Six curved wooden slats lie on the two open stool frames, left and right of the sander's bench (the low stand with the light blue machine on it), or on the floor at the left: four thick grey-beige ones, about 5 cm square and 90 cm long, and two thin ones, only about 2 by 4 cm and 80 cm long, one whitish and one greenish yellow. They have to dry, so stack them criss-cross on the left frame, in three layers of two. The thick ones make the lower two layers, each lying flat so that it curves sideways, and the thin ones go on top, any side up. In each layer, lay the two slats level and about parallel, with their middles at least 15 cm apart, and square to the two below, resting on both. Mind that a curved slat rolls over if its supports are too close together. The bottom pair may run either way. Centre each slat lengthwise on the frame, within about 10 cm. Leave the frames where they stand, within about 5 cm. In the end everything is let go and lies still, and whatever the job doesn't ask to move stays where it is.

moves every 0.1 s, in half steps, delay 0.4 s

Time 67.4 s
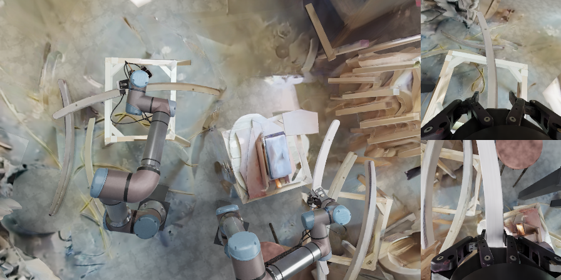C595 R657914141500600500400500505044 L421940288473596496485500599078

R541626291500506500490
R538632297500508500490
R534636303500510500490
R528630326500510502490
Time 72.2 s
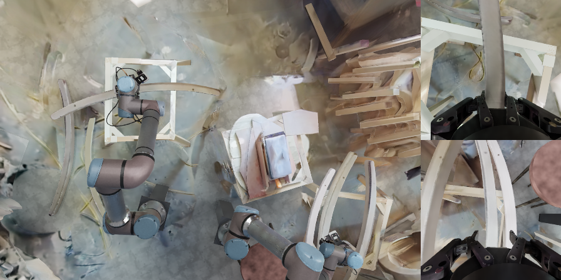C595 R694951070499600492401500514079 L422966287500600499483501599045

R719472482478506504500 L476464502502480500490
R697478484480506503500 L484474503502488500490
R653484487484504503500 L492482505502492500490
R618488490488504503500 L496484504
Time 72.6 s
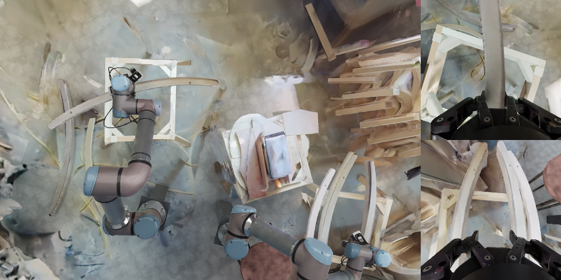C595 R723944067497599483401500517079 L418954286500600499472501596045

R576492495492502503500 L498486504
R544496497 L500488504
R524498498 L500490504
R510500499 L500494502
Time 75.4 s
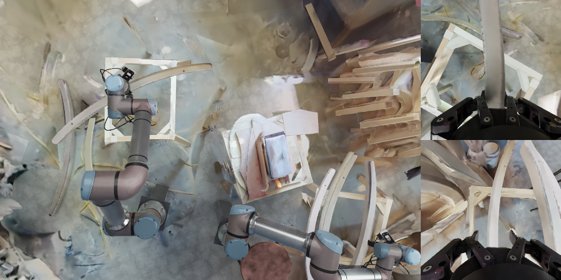C595 R756948067497599485402500519079 L413949286500600500452500588045

R498582502 L393512486500414500490
R498566500 L393526484498414500490
R498546498 L395542483498414500490
R498532498 L395554485498414500490
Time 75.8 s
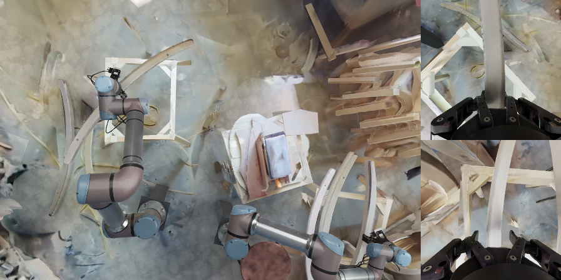C595 R757963070500600499402500518079 L402947285500600500427500568045

R498518498500500500460 L405578487500420500490
R498510498500500500460 L413596488500426500490
R498506498500500500460 L435604491500446500490
L457606493500464500490
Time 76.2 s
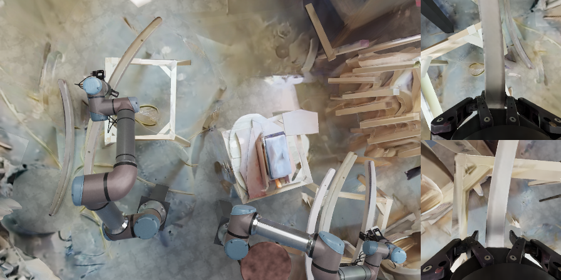C595 R757971070500600500401500517079 L389949283500600499408500538045

R500500500500500502460 L476590496500480500490
R500498500500500502460 L488576497500490500490
R496486502500500502460 L494552498
R492476505500500500460 L498532498
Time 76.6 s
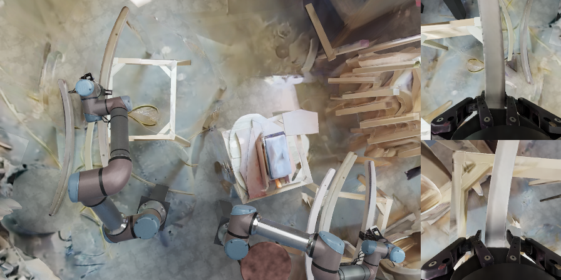C595 R757973070500600500401500517059 L378960282500600499400500508045

R473454516500500500460 L498520498500498500514
R456434529 L500512500500498500507
R441396546 L500508498500500500507
R430368561500498498490 L500504498500500500507
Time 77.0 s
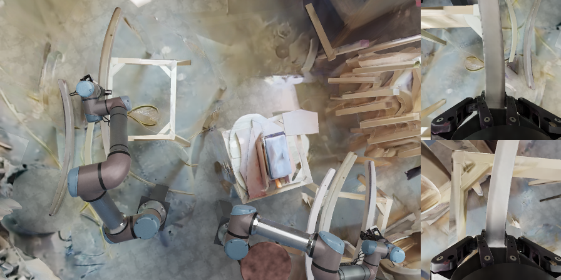C595 R757973070500600500401500517044 L376969282500600499400500502045

R412360589500492498490 L500502498500500500535
R398360614500488498490 L500500496498500500526
R383370635500484498490 L500490496498500500529
R374380649500482498490 L500480496498500500529
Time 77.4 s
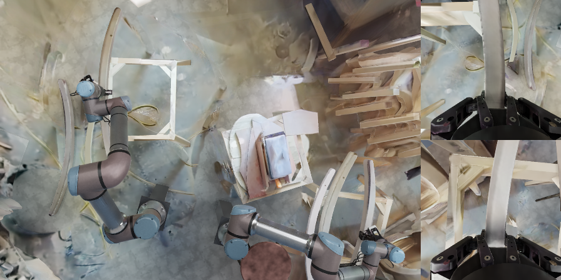C595 R752967073499600500401499517044 L376971282500600500400500502049

R371390654500482498490 L500450498498500500517
R369398654500482498490 L500424500
R380410641500484498490 L500390500
R391422626500486498490 L500364500
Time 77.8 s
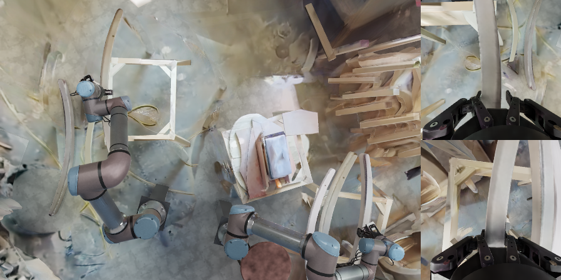C595 R740952085499600500401499513044 L376971282500600500400500502070

R415438598500488498490 L500360498
R433452577500492498490 L500362498
R457466549500494496490 L502386498
R476476530 L502410498
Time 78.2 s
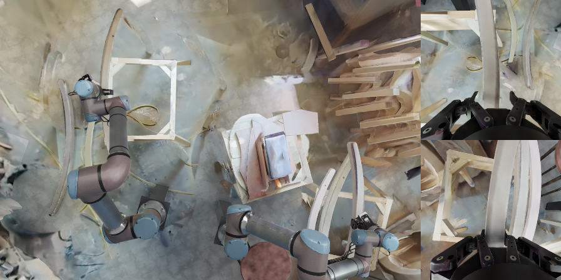C595 R724940103499600500400499505044 L376963282500600499400500502080

R489484517 L502440498
R497488510 L500462498
R500490506 L500480498
R502490504 L500488500
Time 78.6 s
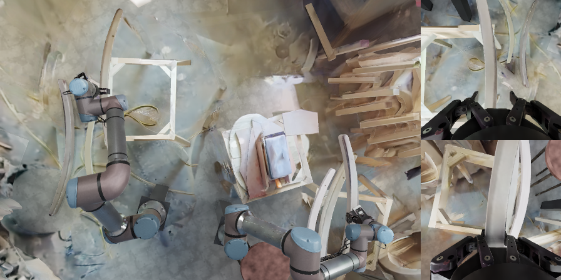C595 R715935113499600500400499501044 L376947282500600499400500502080

R502492502 L500494500
R502494502 L500496500
hold
hold
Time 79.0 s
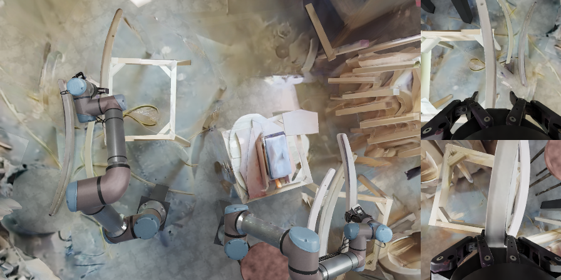C595 R714934114499600500400499501044 L376941282500600499400500502080

hold
hold
hold
R493496511 L491504489
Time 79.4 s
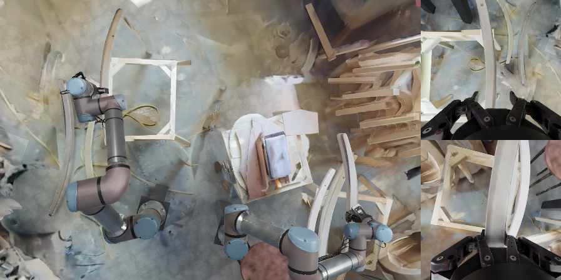C595 R714933115500600500400500501044 L376941282500600499400500502080

R485490521 L482506479498502500500
R463478549 L457518453494502500500
R443466574 L433530431492504501500
R416450610 L403550401490504501500
R394440638 L381566376488506501500
R375432659500498502490 L366584359488506501500
R362430672 L357600348486506501500
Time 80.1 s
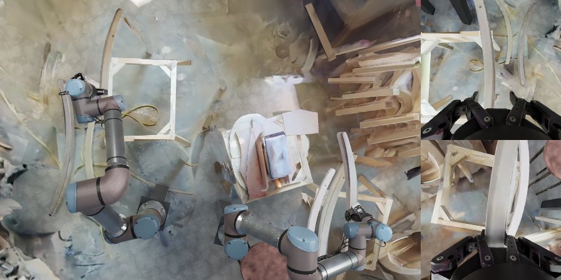C595 R713931117500600500400500501044 L374941280500600498400500502080

R352430677 L356616344486506499500
R346432679 L356626342486504499500
R342434680 L358636344486504499500
R338438680 L360642344486504501500
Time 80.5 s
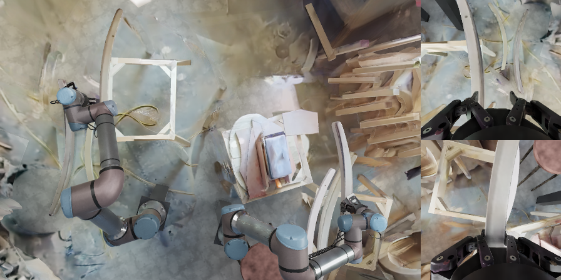C595 R703926130500600500400500501044 L362946269499600495400500504080

R334442678 L365650345488506501500
R330446677 L369656347488506501500
R326450675 L373662351488506501500
R324454673500498500490 L375666353488506501500
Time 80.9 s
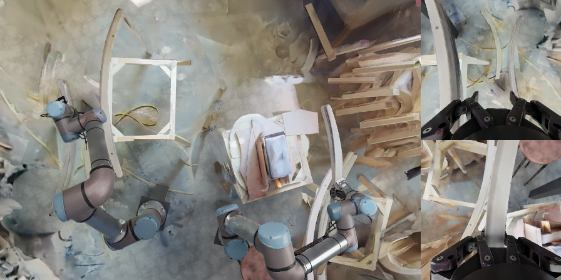C595 R684916155500600500400500500044 L343962248499599488400500506080

R320460669 L379670356488504501500
R316464668 L382674360488504501500
R313468666 L384678364488504501500
R311472662 L388682366488504501500
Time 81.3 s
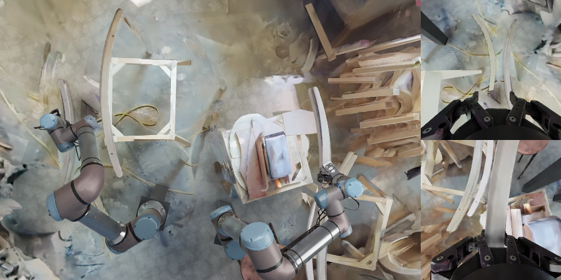C595 R664909176500600500400500500044 L326980230498599484400500509080

R307480658 L393686371490504501500
R305484656 L397688375490504501500
R300494653 L410676388492504501500
R298500649 L421664401492504501500
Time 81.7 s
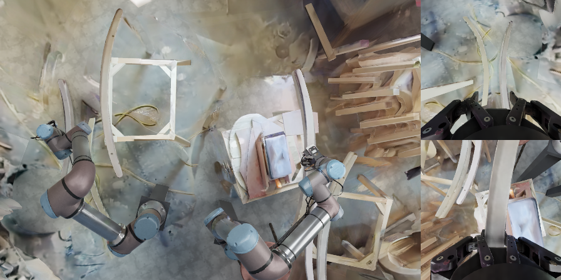C595 R642905197500600500400500499044 L312999214497598479401500511080

R296508643 L443632426494502500500
R291514639 L460606447
R289522633 L477572466
R287528630 L488546479
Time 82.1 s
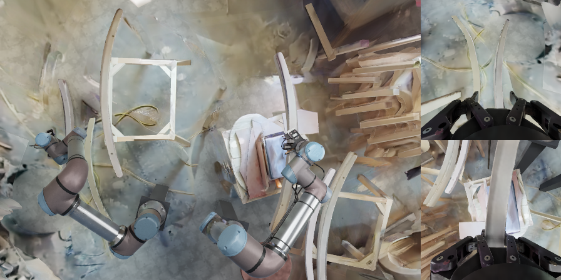C595 R619903216500600500400500499044 L299999199496597475401500513080

R284536624 L495526488
R282542620 L497516492
R280550614500502500490 L500510494
R279556608 L502506496
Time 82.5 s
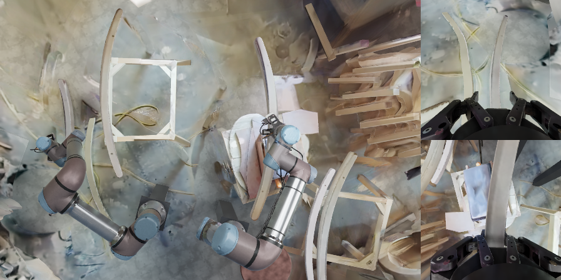C595 R594904233500600500400500499044 L293999192496596473401500513080

R279564602 L502504498
R278570596
R278580590
R277586584500502502490
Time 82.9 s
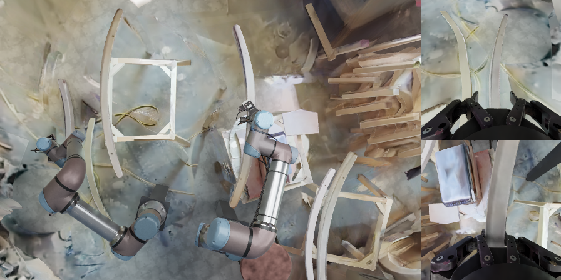C595 R568908248500600500400500499044 L292999191496596473401500513080

R279594576
R278600570
R280608564500504500490
R282614558
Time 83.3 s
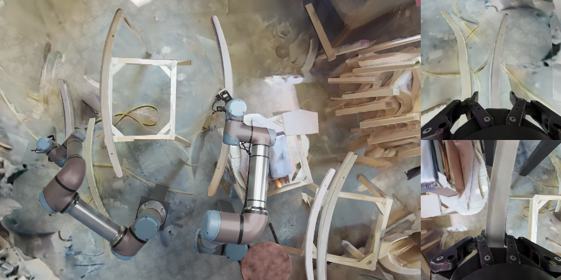C595 R542916260500600500400500500044 L292999191496596473401500513080

R287622549
R291628543
R314624533
R335618526
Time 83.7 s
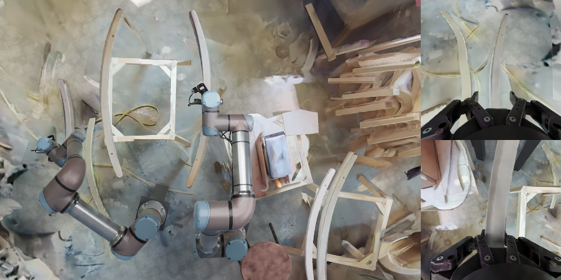C595 R516928269500600500400500501044 L293999191496596473401500513080

R375600519
R409582513
R442558508
R468536504
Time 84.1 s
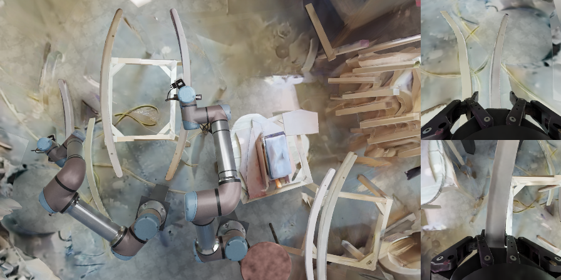C595 R491942274500600500400500502044 L293999191496596473401500513080

R484520501
R492512501
R496506500
R498504500
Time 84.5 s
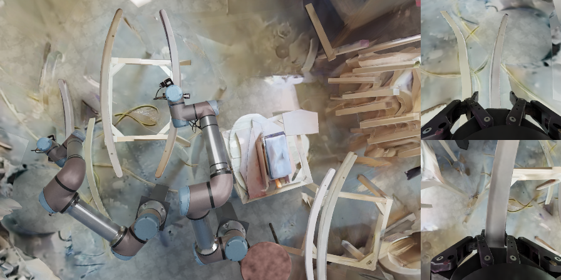C595 R478953276500600500400500502044 L293999191496596473401500513080

hold
hold
hold
hold
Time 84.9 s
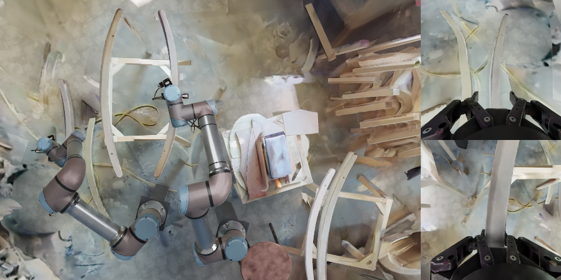C595 R477954276500600500400500502044 L293999191496596473401500513080

hold
R500510502 L498508502504500500500
R500522502 L498518502510500497500
R500548502 L496544506524500496500
R500570502 L496568506534498496500
R502580502 L495604508544498495500
R502586500 L495632510550496494500
R502576498 L497638508540496495500
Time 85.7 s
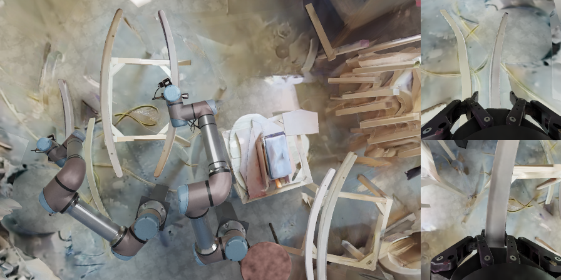C595 R477956276500600500400500502044 L292999192496597474401500513080

R502564498 L498638504528498496500
R502544498 L500618502516498497500
R502528498 L500598500508500499500
R502518498500500500514 L500578498
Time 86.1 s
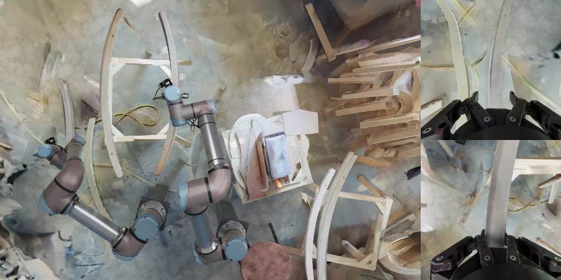C595 R477964277500600500400500502044 L292999193499600490401500512080

R502512498500500500507 L500564498
R502508498500500500507 L500544496
R502504498500500500507 L502530496
R502500498500500500532 L502516496500500500460
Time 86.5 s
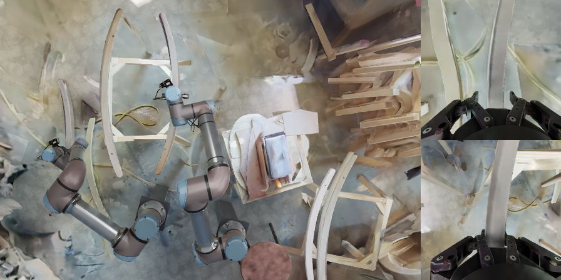C595 R477970277500600500400500502044 L292999194500600500401500512080

R502498498498500500527 L502508498500500500460
R502486498498500500528 L502504498500500500460
R502474500498500500527
R500446500500500500514 L500502498500500500460
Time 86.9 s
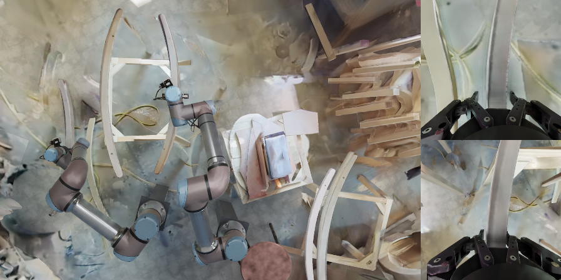C595 R477971277500600501400500502052 L291999194500600500401500512080

R498416504 L500502498500500500460
R498384504 L502490498500500500460
R498358502 L502480498500500500460
R498352502 L502452498500500500460
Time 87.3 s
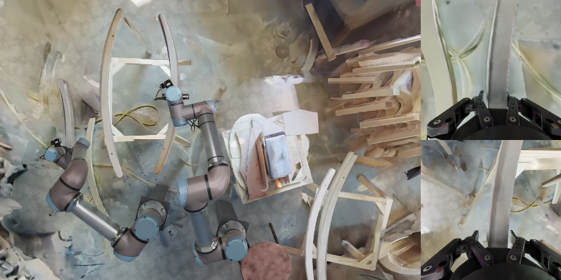C595 R477971276500600500400500502079 L292999193500600500401500512048

R498354502 L500422498
R498380502 L494382504
R498404502 L494352506
R498434502 L497348508500498500490
